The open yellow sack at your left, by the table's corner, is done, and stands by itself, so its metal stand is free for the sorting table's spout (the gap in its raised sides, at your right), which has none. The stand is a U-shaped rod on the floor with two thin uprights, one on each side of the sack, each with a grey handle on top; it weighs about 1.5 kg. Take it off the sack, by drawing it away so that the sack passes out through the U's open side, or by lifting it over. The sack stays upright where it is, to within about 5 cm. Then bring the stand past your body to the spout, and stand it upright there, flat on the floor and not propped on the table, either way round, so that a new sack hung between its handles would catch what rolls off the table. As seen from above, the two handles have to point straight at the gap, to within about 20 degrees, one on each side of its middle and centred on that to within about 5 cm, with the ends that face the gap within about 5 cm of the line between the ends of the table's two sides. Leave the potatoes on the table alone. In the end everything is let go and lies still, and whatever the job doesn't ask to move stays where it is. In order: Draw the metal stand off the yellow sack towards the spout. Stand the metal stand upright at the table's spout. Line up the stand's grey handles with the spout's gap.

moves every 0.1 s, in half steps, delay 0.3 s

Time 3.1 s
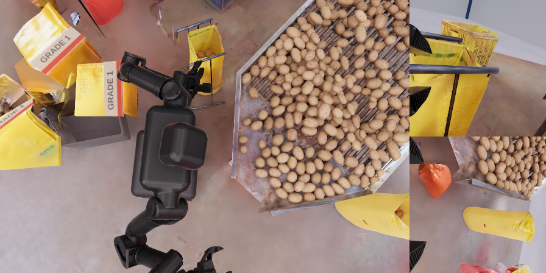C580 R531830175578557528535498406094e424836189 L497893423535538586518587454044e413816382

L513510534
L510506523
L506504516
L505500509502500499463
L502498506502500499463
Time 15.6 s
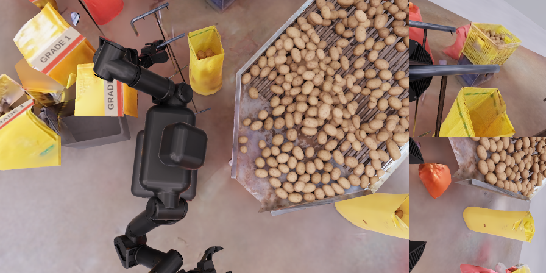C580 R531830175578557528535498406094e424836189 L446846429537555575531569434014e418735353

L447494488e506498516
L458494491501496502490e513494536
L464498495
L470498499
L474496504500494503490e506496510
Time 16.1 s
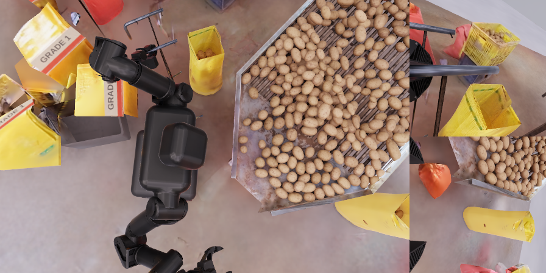C580 R531830175578557528535498406094e424836189 L436845422539555574529569434014e419735355

L478494506e506496510
L478494506
L476496505503494503490
L477496507503494503490
L483496504
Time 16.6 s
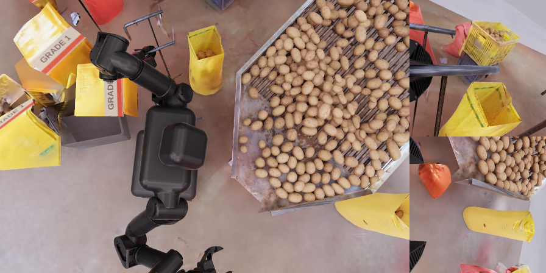C580 R531830175578557528535498406094e424836189 L435845421540555573528568433014e420735359

L490496504
L493498501
L496500501
hold
hold
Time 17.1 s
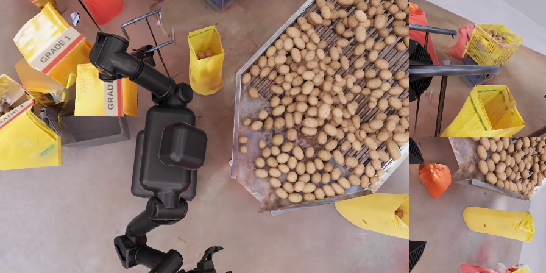C580 R531830175578557528535498406094e424836189 L433845422537555574529569434014e420734358

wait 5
L497498497500502500490
L495496491500506500490
L491492481499510498490e509500526
L488490474497514500490e510500533
L485488468498520501490
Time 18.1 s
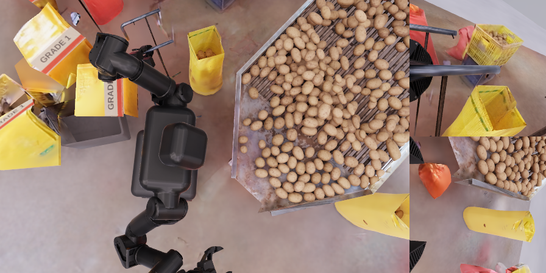C580 R531830175578557528535498406094e424836189 L432845422538555575528570434014e420735358

L481486463498522501490
L484482463500526500490e495506507
L491482460500530500490e499508517
L504486462498534501490
L515486466498536501490
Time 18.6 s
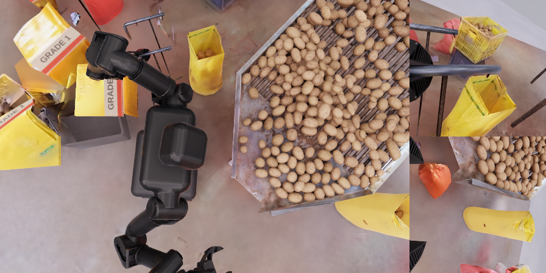C580 R531830175578557528535498406094e424836189 L429841414550555567518569430014e419735359

L527484474500536500490e504502517
L533486480502536499490e511500531
L540490479500538500490
L544490480500536500490
L548490482500536500490e525492534
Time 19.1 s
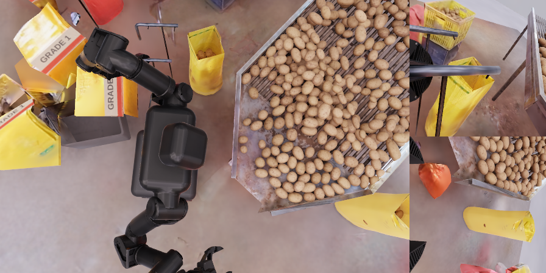C580 R531830175578557528535498406094e424836189 L432837404567555549495569428014e419737362

L551490482500538500490e531490545
L554494480500538500490
L553496478500538500490
L551494479499538498490e533490535
L551494479498538501490e541488541
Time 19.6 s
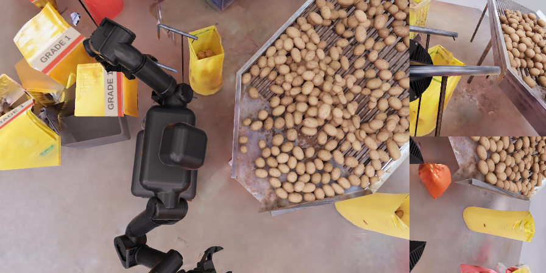C580 R531830175578557528535498406094e424836189 L443835399580555525472570434014e424735369

L551494477498538501490
L549494474498540501490
L549492474500540500490
L547490472500538500490
L545490472497538500490e541486523
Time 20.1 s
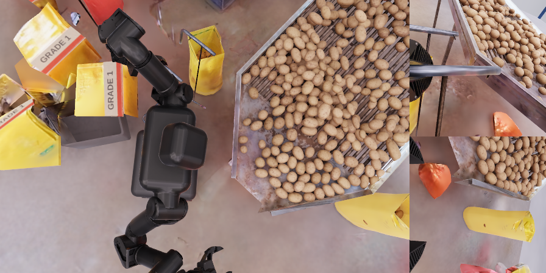C580 R531830175578557528535498406094e424836189 L455833394583555498452570446014e431732374

L543490470497538500490e544486523
L539490466498540501490
L536486466500538500490
L535484464500538500490
L532484464498538501490
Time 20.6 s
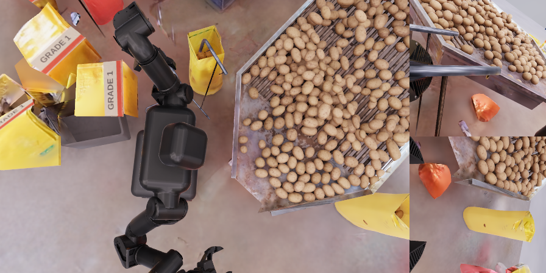C580 R531830175578557528535498406094e424836189 L466830387578555470437570465014e439730378

L530484461498540501490
L528484459498540501490
L527482458500538500490
L527482458500538500490
L526482459498538501490
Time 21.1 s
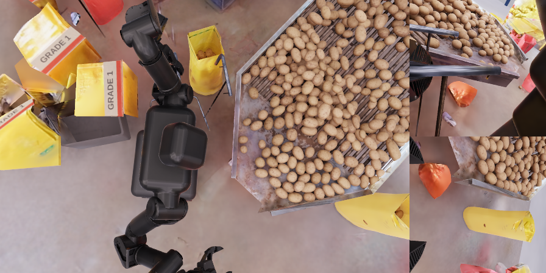C580 R531830175578557528535498406094e424836189 L475826378562555444429569490014e446726378

L524482458498540501490
L526484456498540501490
L527484455500538500490
L529486457500538500490e517496501
L530488458500538500490e515500508
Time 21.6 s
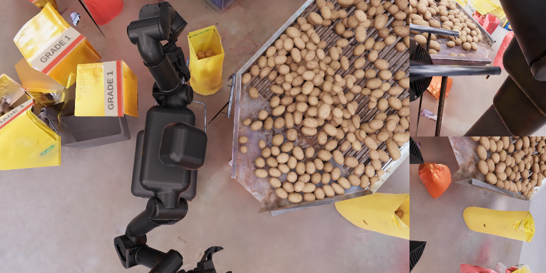C580 R531830175578557528535498406094e424836189 L481821369542556429429569511014e452723377

L533490458499540498490
L537490457497538500490
L537494460498536501490
L534496463498536501490e532512528
L531498468498532501490e523516533
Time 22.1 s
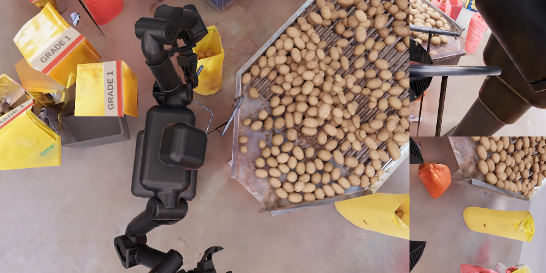C580 R531830175578557528535498406094e424836189 L490818358515556418438569536014e460722377

L532496472499526498490
L526498475499520498490
L520500480498518501490
L512500487498512501490e513512521
L506500489498508501490e500514521
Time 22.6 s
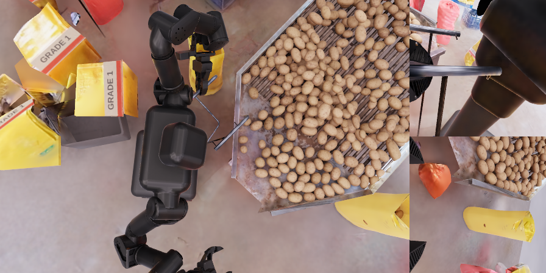C580 R531830175578557528535498406094e424836189 L498817351494556417448569550014e469723382

L503498495
L503498495
hold
hold
hold
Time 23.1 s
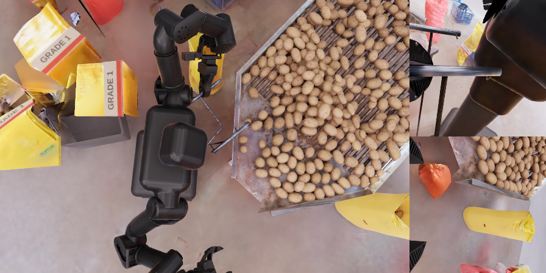C580 R531830175578557528535498406094e424836189 L500817350489556418451569554014e472725384

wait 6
Le480514520
Le463530540
Le458538547
Le457542548
L502496499e454550551
L500492497e452558555
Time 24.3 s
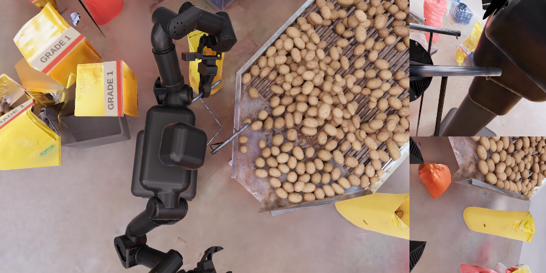C580 R531830175578557528535498406094e424836189 L500817349488556418451569554014e468728389

L500490494e451566553
L499490496e451570553
L497494497e447582554
L497496500e438596559
L497496500e431610560
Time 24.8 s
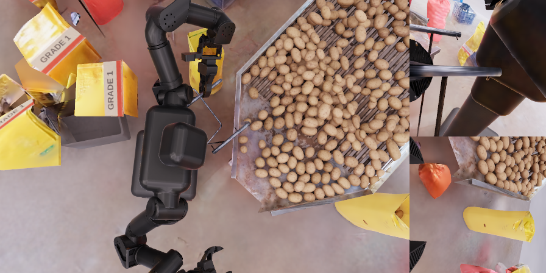C580 R531830175578557528535498406094e424836189 L500817349490556418450569553014e460737397

L498496501e428618557
L500494500e425626554
L498494501e421638553
L497494503e419652550
L497494503e426644546
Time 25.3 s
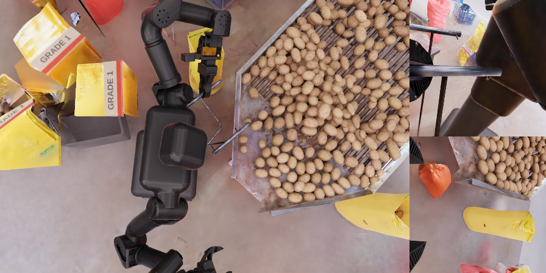C580 R531830175578557528535498406094e424836189 L500818349490556418450569553014e454745403

L495492504498506501490e436630539
L494492505498508501490e446618536
L492490507497508503490e457604530
L492492507497508503490e467590526
L492492507497508503490e474574522
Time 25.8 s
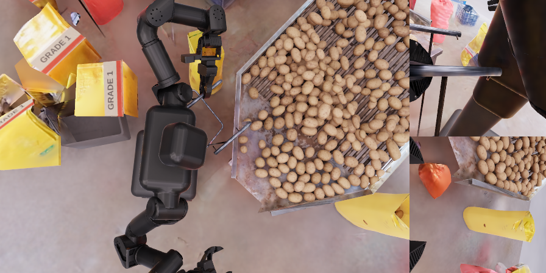C580 R531830175578557528535498406094e424836189 L501818348492557418450569552014e448753406

L494494505497506503490
L494494505498506501490
L495496504e489534509
L497498505e489534509
L497498503
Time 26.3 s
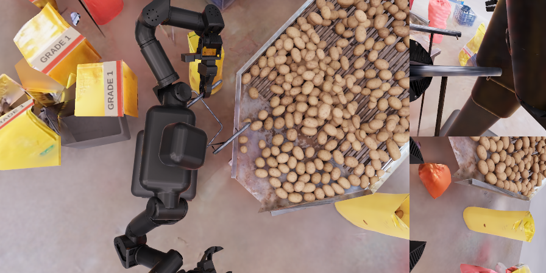C580 R531830175578557528535498406094e424836189 L501817349491555417450569552014e444761408

L497496503
L495500504
L497500503
hold
hold
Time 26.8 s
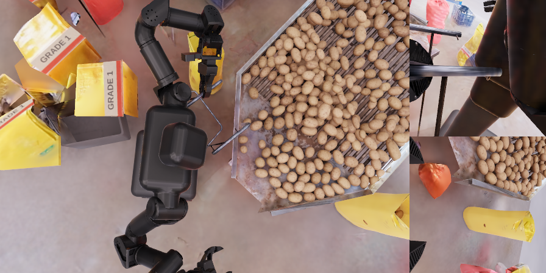C580 R531830175578557528535498406094e424836189 L500817349490555417451570552014e443763409

hold
hold
hold
hold
hold
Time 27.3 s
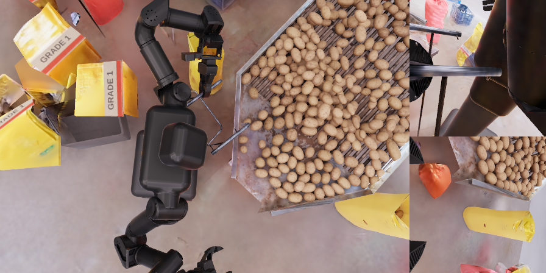C580 R531830175578557528535498406094e424836189 L500817349489555418451569553014e443764409

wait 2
R498498504501500502500 L503500497500502500490
R499498508502502506500 L506500495500504500490
R497494518505502509500 L512500490500510500490
R497490524506502510500 L517500486500512500490
R497486527507504515494 L524500482500516500490
R495484531509504516494e510438436 L530498477500520500490e559534525
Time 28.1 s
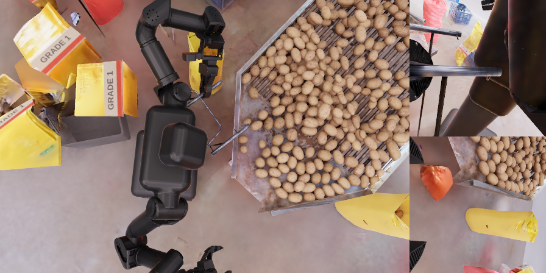C580 R530830176576559528534501406094e425835187 L501817348487555418452569554014e446766410

R495484531507502515492e480402435 L535498467502526499490e577546528
R488484526510506521495e465374435 L541498459500528497490
R486480536513508524494e478370435 L546496447499530498490
R486476542515508527500e477358443 L550494438499532498490
R486472544516508528494e475348453 L549492428499532498490
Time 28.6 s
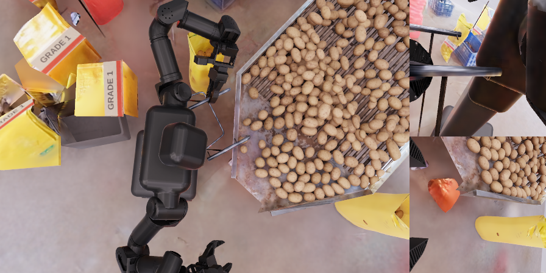C580 R530829183569565531532511406088e428826177 L508817342472556422462568562014e462774416

R487474543516508528500e480348465 L549492423499530498490
R490482538515508527494e489366475 L543492415496526498490
R491494526510508523500 L540496415497522497490
R491494523508506522494 L536498413497518497490
R494492527510504521500 L530502413500516497490
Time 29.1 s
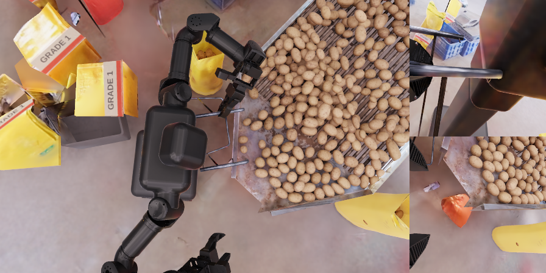C580 R527824193558573536525527407080e423799167 L519817325451555433480568571014e492794415

R494492527510506518495 L525508412500512497490
R492494528509506519500e513436499 L520512411500508497490
R494494527509504519495e516438500 L516514409500504500490e564514439
R494494524507504518500 L514512409500504500490e560510438
R496494520506504513500 L510514414
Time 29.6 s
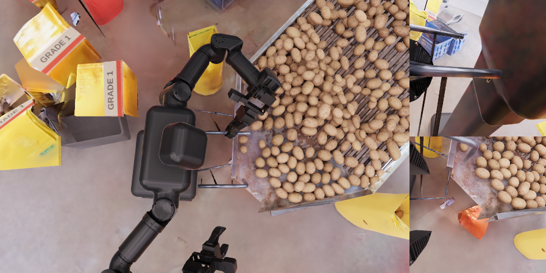C580 R525822202546579542513540409073e426780165 L526819300441555441493569572014e518809398

R497496515506502510500 L509514418500502497490
R498498510504502507500 L508512430
R500498506 L507510438
L508506451
L507504459
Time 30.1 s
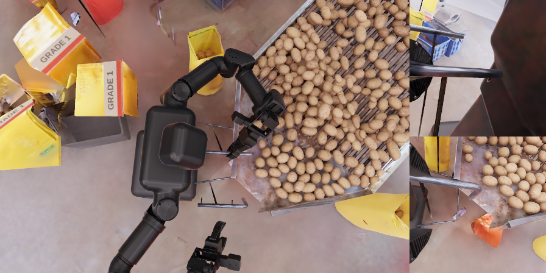C580 R524821207538581545506547412069e429771164 L528823281439555443494569572014e529813385

L506502471
L506502479
Re500488503 L506500489
Re500488503 L506498495
L506496498
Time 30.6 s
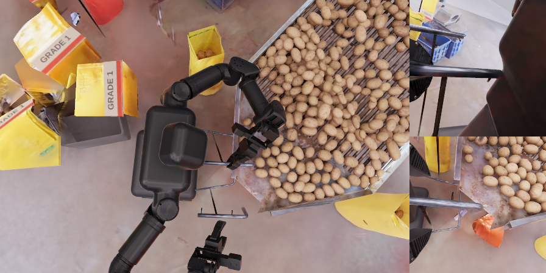C580 R524820207538581545505547412069e429769165 L528825271439555443494569572014e533815377

L506496498
L506496498
L504496499
L503496497
L502496499
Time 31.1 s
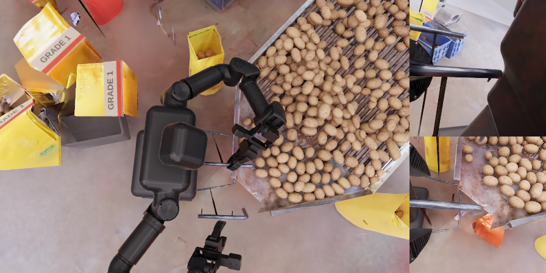C580 R524820207537581545505547412069e429768165 L528825270440555443494569572014e534815376

hold
hold
hold
hold
R500514506501504502492
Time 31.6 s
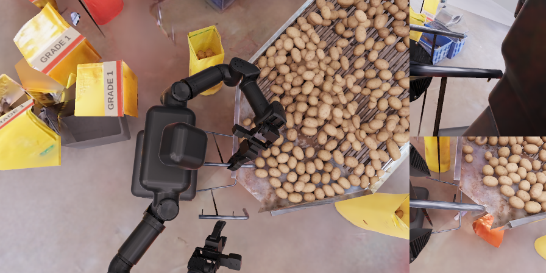C580 R524820207538581545505547412069e428768165 L529824270440556442494569572014e534815376

R501528513501508502492
R496546520503512503484
R495554525503514503488
R501558528503510503486
R508556530501506502491
R512552529501502502490
R514548528500500503493
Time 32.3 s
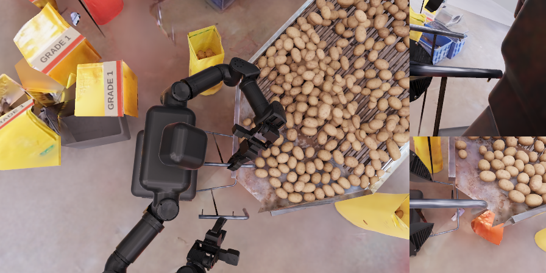C580 R525829211541581542497548412054e426769167 L529824270440556442494569572014e534815376

R514538522500500503493
R510532521
R506522513
R502516509
R503508503500500500461
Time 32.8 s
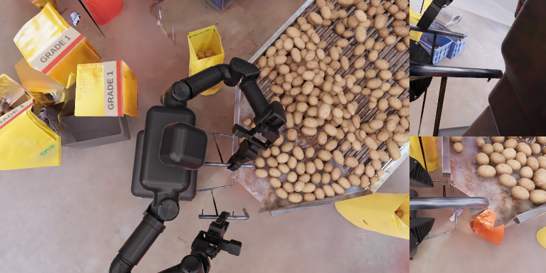C580 R529840216542581541494548412041e430771164 L529824270440556442494569572014e534815376

R500504503501500502461
R498502501501498502471
R498500501500498500484
R498500501500500500484
R498502501500500500484
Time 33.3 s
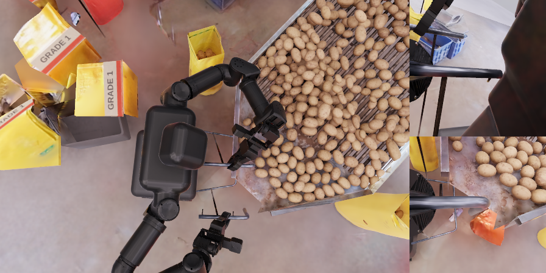C580 R530843218541581542494548412017e433771162 L529825270440556442494569572014e534815376

hold
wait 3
R502496490 L501500492497502500490
R504492483497498500490 L501500483
R511484464493498498490 L502498466494498500490
R517476453490498498490 L506498455490496498490
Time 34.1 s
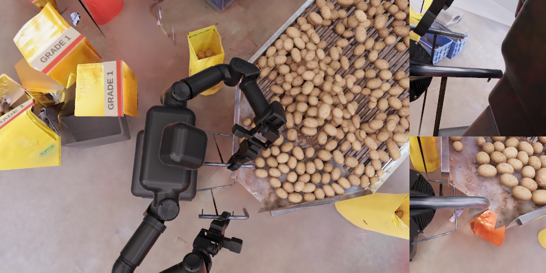C580 R529843218541581542495548412017e433772162 L529824270440556442495569572014e534815376

R526470435486496496490 L507500438486494499490
R531466423485492495490 L508502424483492499490
R542466411483488493490 L510506411483488499490
R551468406483486493490 L512510404483484496490
R562480409486482493490 L511518403485478497490
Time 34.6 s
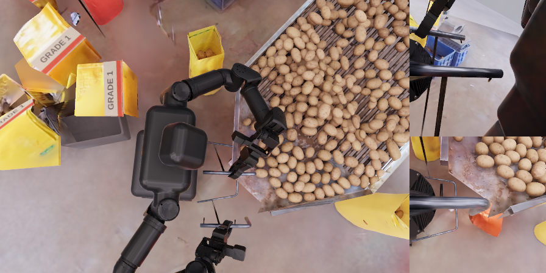C580 R532839207540584536499540409017e435772161 L530824259443552436494575566014e536818369

R568490414488476495490 L511526406486476499490
R574502430492472494490 L509534413489472496490
R578510443495470494490 L506538418492470497490
R572516461496468495490 L499542432493470498490e482530492
R568520475497468497490 L494544439494468500490e481530493
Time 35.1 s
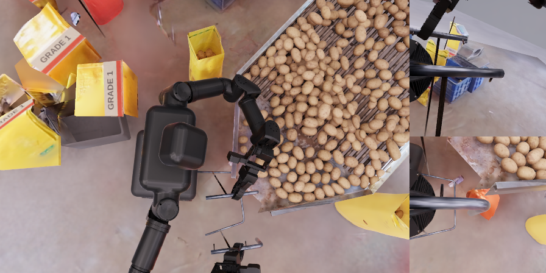C580 R545836183537587531518526405017e450777156 L535828235459543420486584553014e535825360

R563524493500466497490 L491544453499468498490
R559526504500466497490 L488542462499468498490
R551524522502466499490 L482536476499470498490
R544522533503466500490 L480532486500470500490
R537518545503468500490 L475524498500472500490
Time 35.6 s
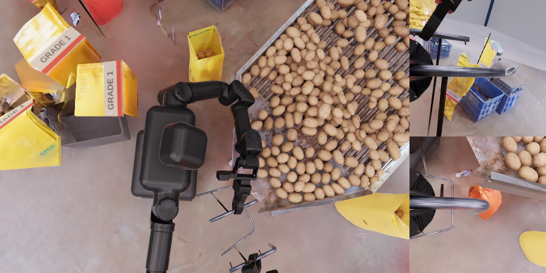C580 R562842174530588537545521413017e468783154 L537838219487540409473587542014e530833357

R530514553503470500490 L473520505500472500490
R522508550504474499490 L473514508500478500490
R517504544504478499490 L474510507500484500490
R511498531503486500490 L478506506500490500490
R510496523502490499490 L481504503500494500490
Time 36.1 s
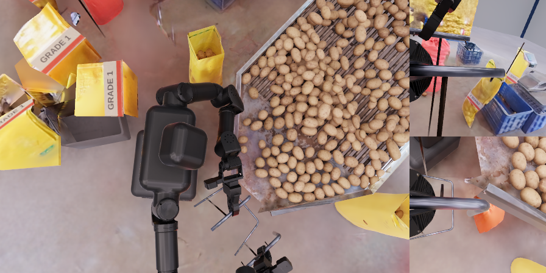C580 R572848182518588543568521429017e480788155 L536844218512540409462587533015e522842357

R506492513 L486502499
R507492508 L489500496
R505490506 L490500498
R505490506 L490500498
R505490506 L490500498
